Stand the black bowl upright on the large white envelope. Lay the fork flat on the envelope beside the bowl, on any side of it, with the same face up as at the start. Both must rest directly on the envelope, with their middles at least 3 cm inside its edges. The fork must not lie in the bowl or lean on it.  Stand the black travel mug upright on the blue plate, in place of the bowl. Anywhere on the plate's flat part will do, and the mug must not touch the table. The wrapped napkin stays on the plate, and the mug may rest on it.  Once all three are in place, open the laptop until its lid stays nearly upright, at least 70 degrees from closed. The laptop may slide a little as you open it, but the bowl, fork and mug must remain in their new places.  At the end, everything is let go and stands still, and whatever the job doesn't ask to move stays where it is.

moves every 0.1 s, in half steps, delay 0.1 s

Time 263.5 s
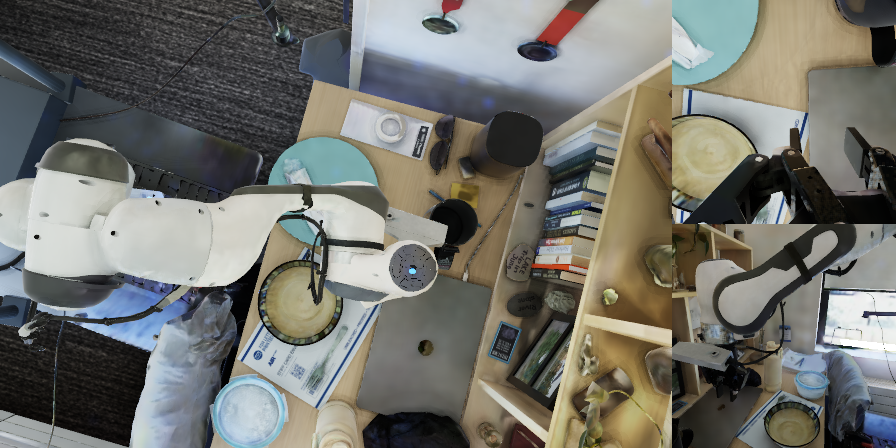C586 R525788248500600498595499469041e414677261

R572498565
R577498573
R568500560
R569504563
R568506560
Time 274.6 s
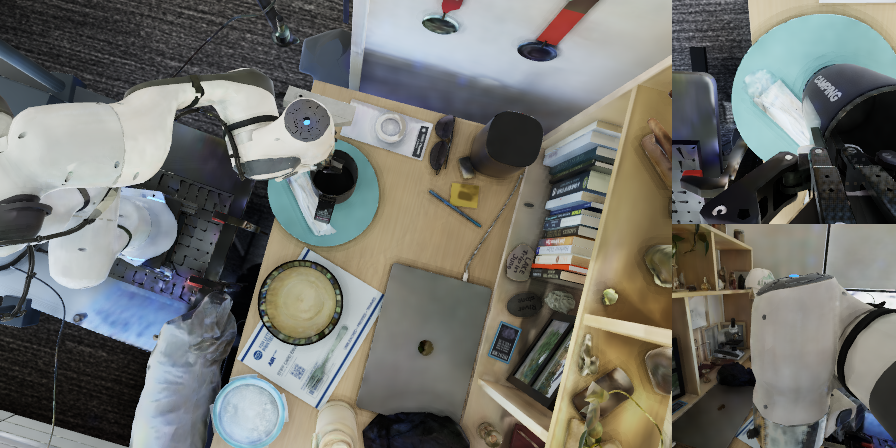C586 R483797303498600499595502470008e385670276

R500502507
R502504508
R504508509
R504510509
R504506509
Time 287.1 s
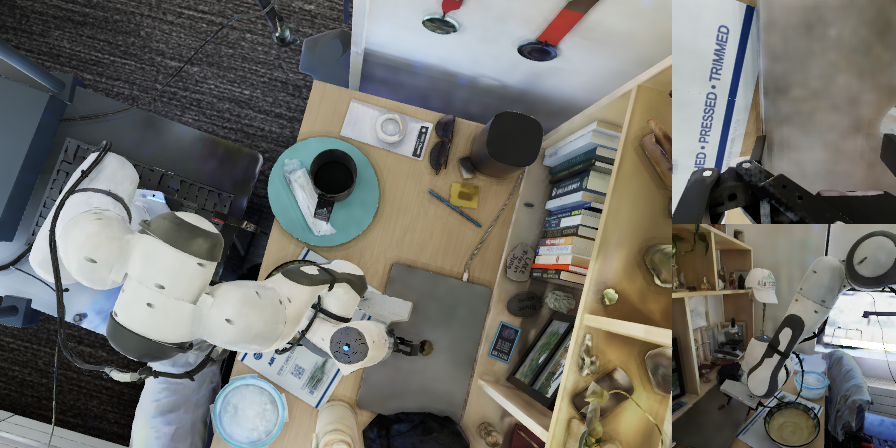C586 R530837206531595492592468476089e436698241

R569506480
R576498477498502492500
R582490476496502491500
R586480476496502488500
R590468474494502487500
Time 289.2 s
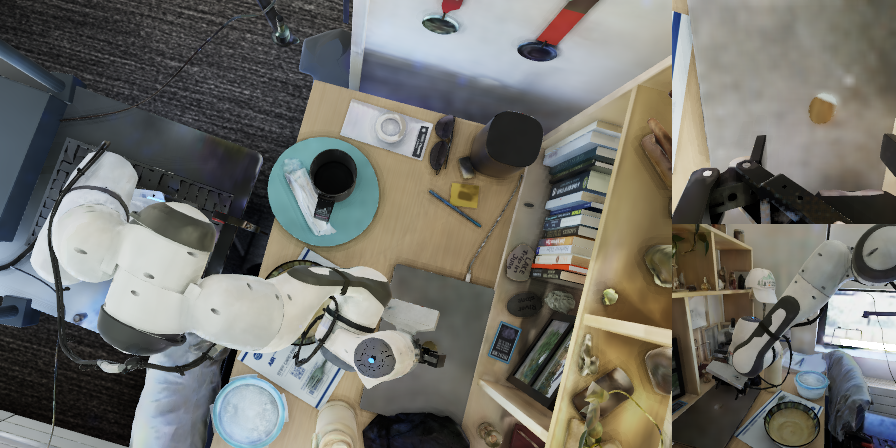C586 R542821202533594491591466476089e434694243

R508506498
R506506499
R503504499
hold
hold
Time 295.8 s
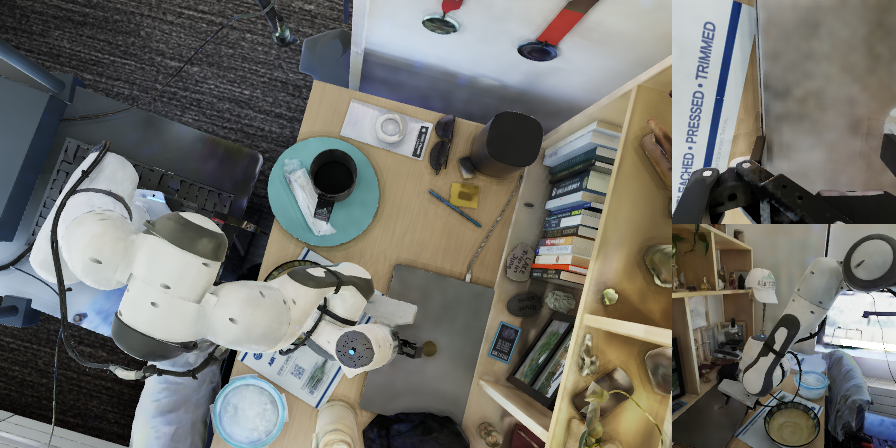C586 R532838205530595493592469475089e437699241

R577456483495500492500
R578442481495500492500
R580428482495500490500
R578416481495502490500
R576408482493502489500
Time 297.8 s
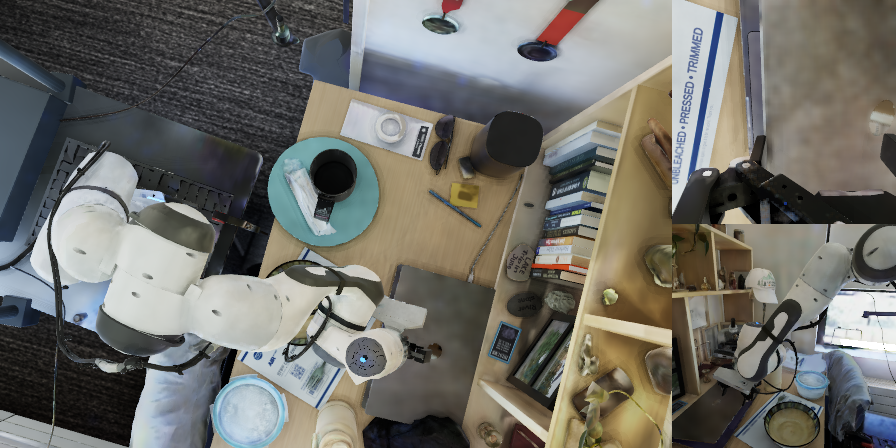C586 R535827204529595494592470476089e434694243

R467514510495502492500
R477526507
R493532500
R519522493
R542514486
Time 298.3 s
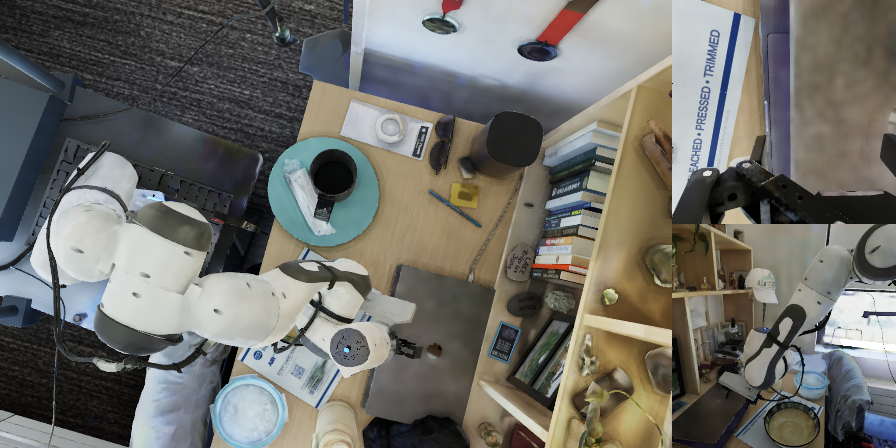C586 R531830206532594492591467475089e433694244

R551500483
R556490483
R545480488
R536472492
R537456490
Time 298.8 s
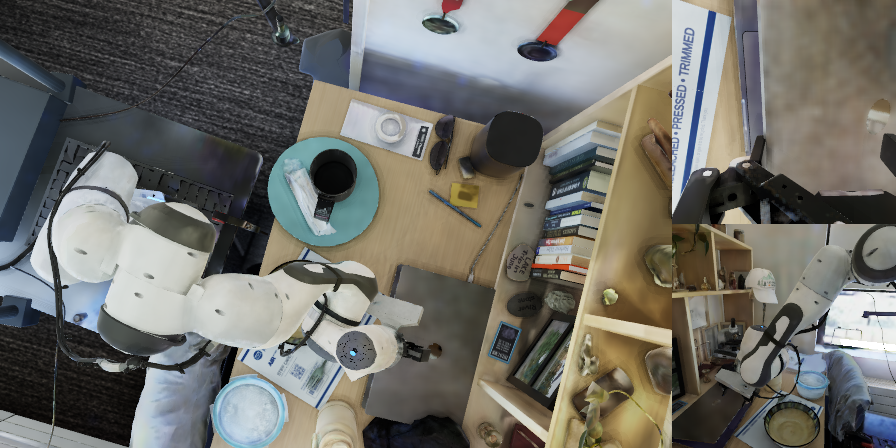C586 R535828204533594491591466475089e434694244

R542436489
R551410487498500499492
R557388484498500496492
R567370481496500495480
R581358478495500492486
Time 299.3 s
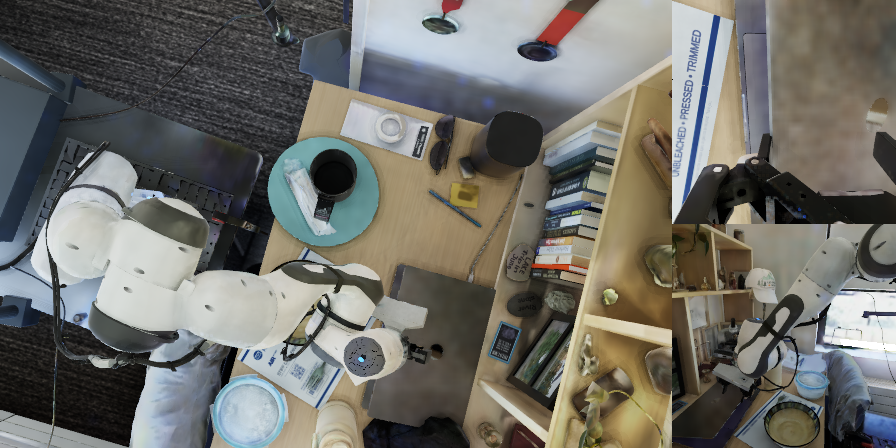C586 R535821204530595493592470476080e431691245

R592358475495502492473
R592388475493502489484
R593400473494504491485
R606408470495504490479
R617410468495504492484
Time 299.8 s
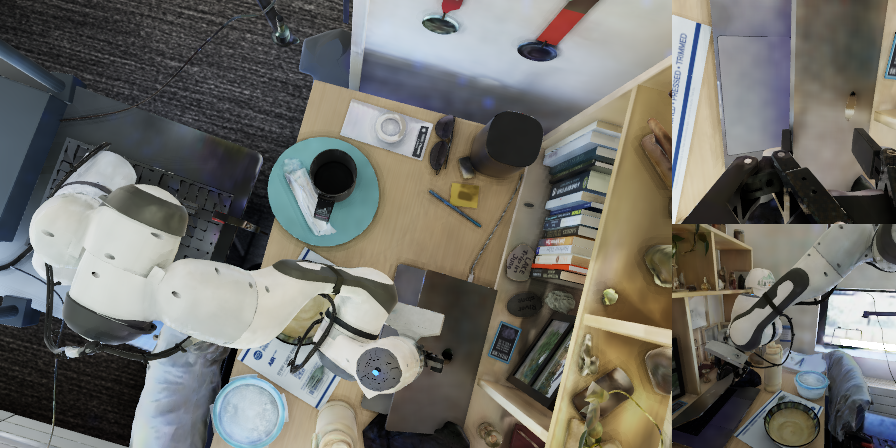C586 R541802203530595494592470477051e426686248

R632412463495504492485
R644422459494504491495
R644442459496506495500
R639460460495506497500
R620476465494506498500
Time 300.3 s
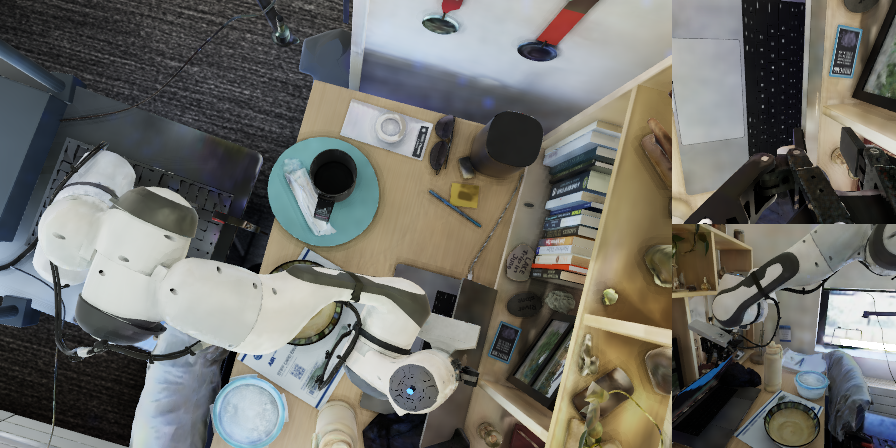C586 R554787200533594494592467477034e429688248

R610488465494506498500
R599496468494504501500
R592500471494504501500
R584502473494506501500
R568508475493506500500
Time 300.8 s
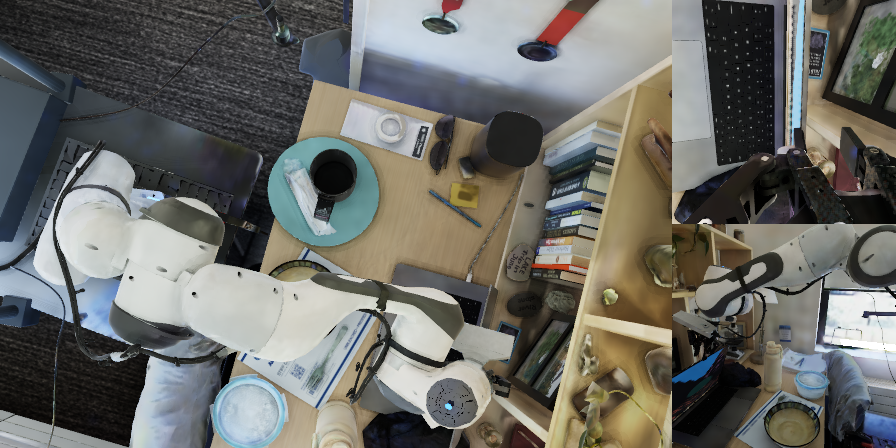C586 R568781196533594495592467477034e437697245

R562510478493506500500
R556512479493506500500
R553512479493506500500
R551512480493506500500
R551512480493506500500
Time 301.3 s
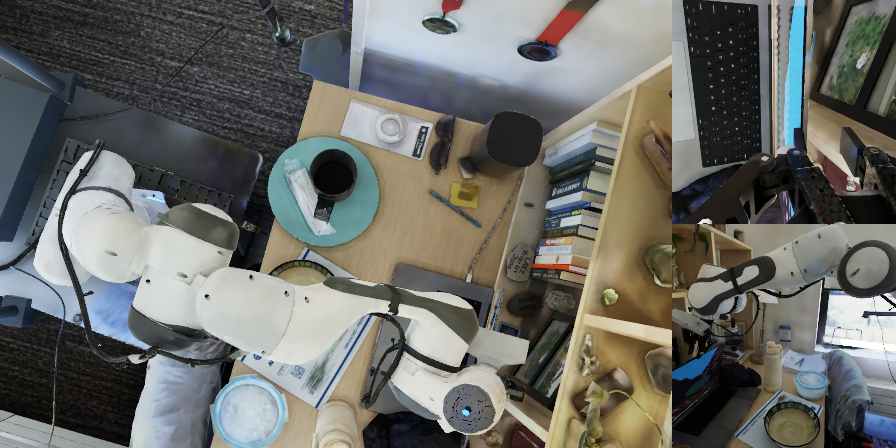C586 R573781195533594495591466477034e441702244

R551512480493506500500
R545512481493506500500
R538514484493506500500
R533514485492506502500
R527516487493506503500
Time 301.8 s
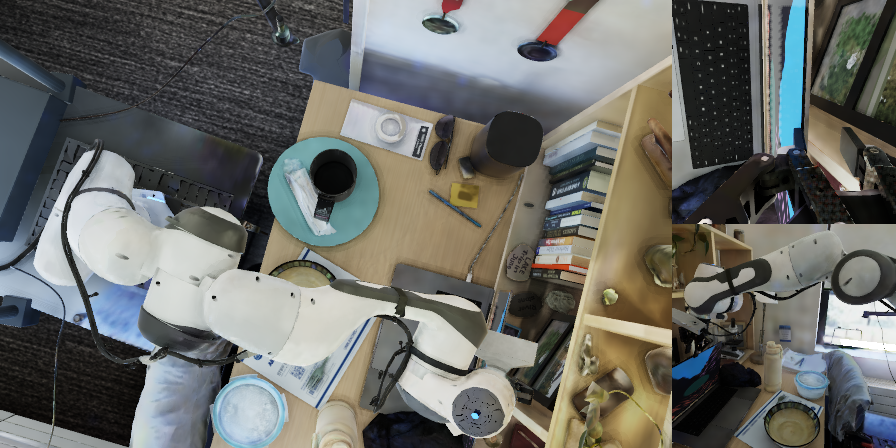C586 R576780194534594495591466477034e444706243

R526516486493506503500
R525516487494506501500
R525514487493506500500
R521506490496504500500
R518496490
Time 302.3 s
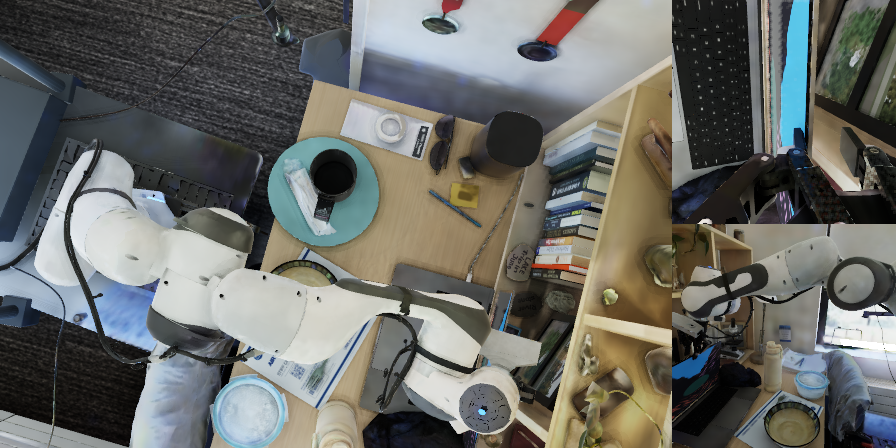C586 R578783193532594493591467476034e446708243

R514490492
R509490494
R506490494
R503490495
R502492497
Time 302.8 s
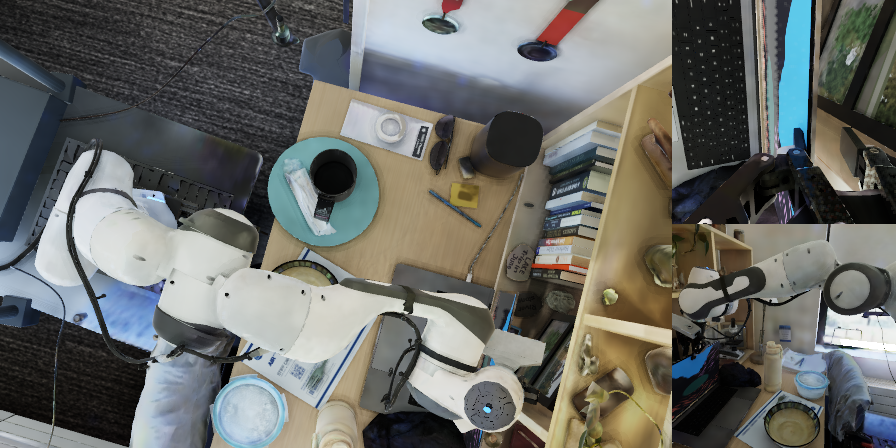C586 R580783193532594492591467476034e447711243

R500492496
R499492497
R492486502
R484482506
R465444514500500500506
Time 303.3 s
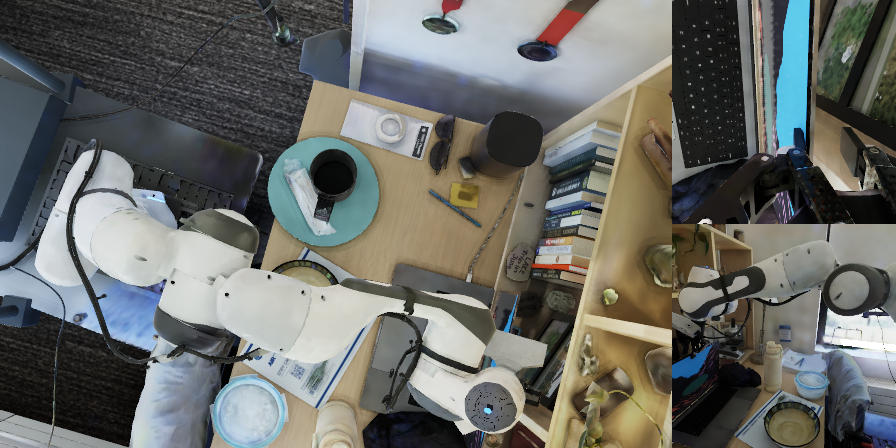C586 R580782192533594491591466476034e447710243

R448406519500500500506
R412390530502500501530
R376396542502500504525
R345418553505498508540
R364458551505498510537
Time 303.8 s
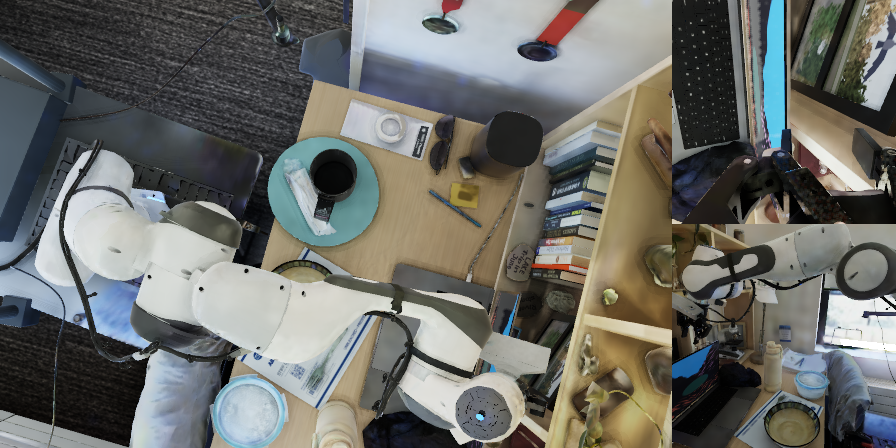C586 R576764192537592489589462476058e441701245

R354470554505498510527
R385496548504496509517
R410510540505496508507
R436520533503496507500
R455524526502496504500
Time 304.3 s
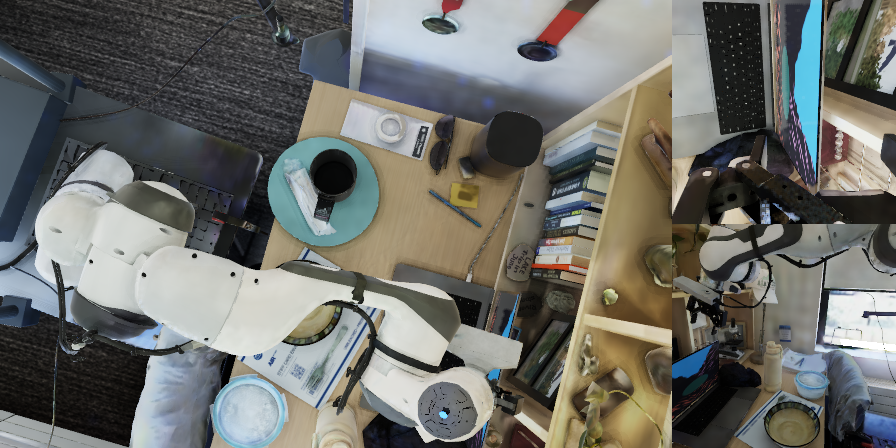C586 R561755196534593490590464474089e428687250

R464526522502496504500
R468522520
R470522521502496504500
R472526518502496504500
R477530514501496506500
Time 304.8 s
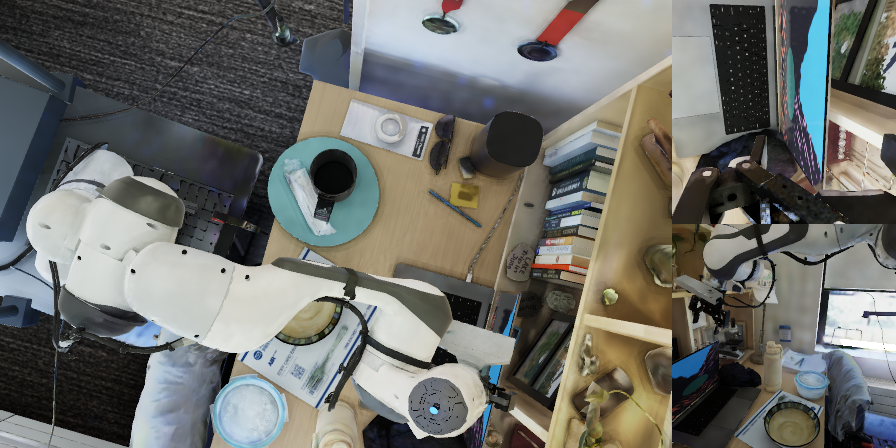C586 R558754198535593490590464475089e425685251

R485530509502496504500
R492524505
R499514502
R503504499
R506496499
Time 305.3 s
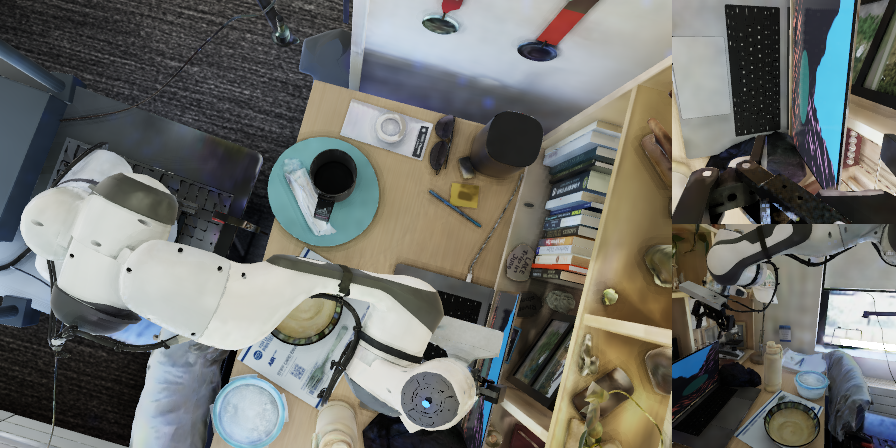C586 R555758199533594491591466476089e423683252

R506494499
R506496499
R506496499
R507496497
R504498498
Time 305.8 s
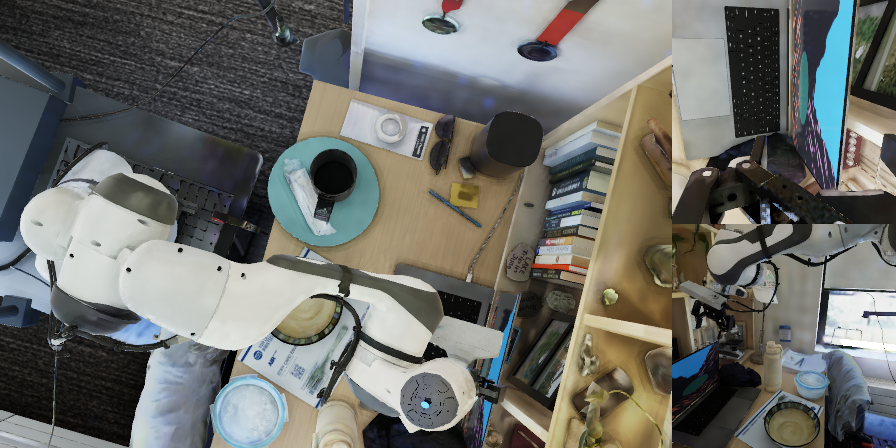C586 R555758199533594491591466476089e423683252

R504498498
hold
R503502499
R502504501
R502504501
R503504499
R503504499
R501504498
hold
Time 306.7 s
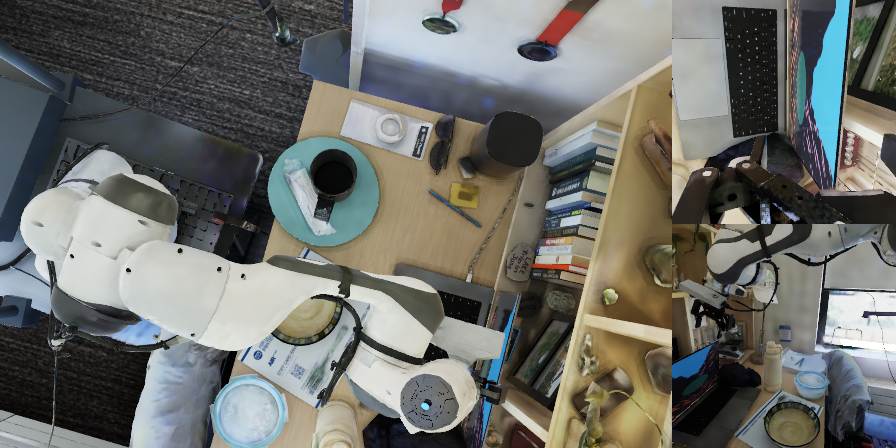C586 R556758199534594491591465476089e423684252

hold
hold
hold
hold
hold
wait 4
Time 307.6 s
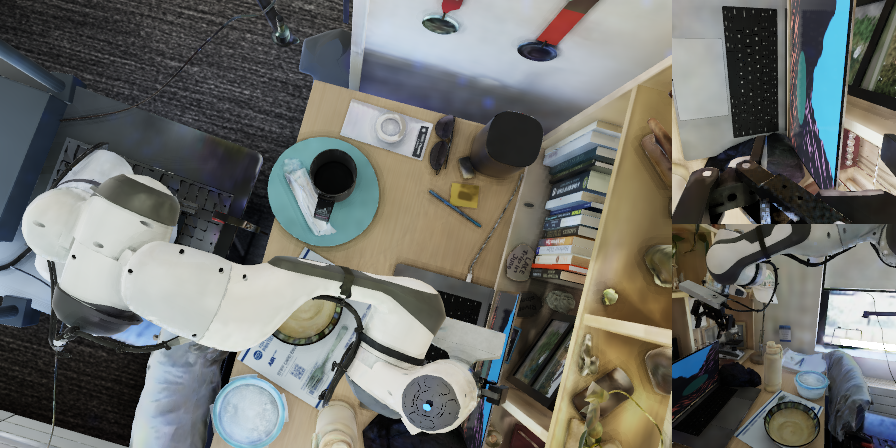C586 R556758199533594492591465476089e424684251

hold
hold
hold
hold
hold
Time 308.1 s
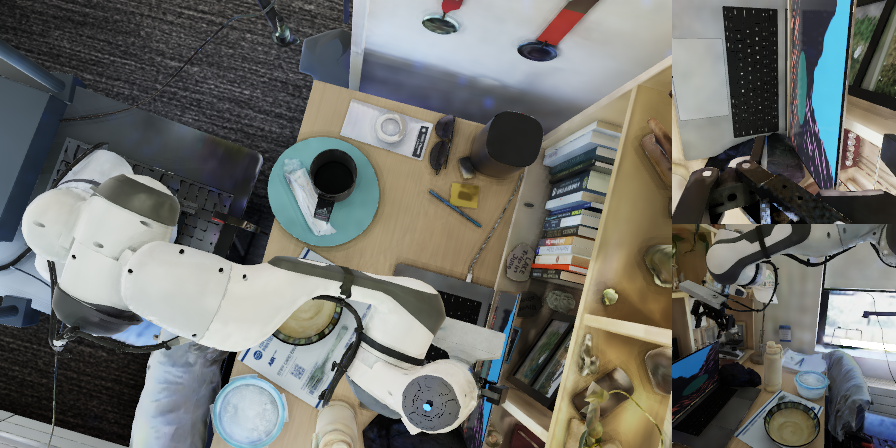C586 R556758199533594492591466476089e424684251

hold
hold
hold
hold
hold
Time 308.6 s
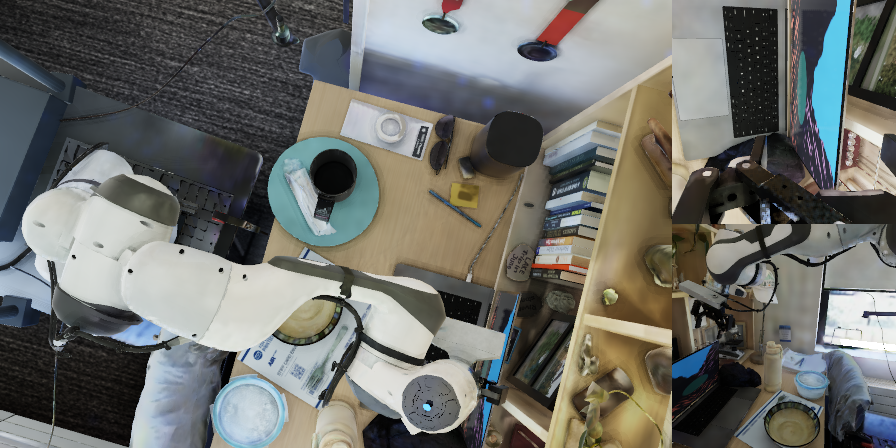C586 R556758199533594492591466476089e424684251

done
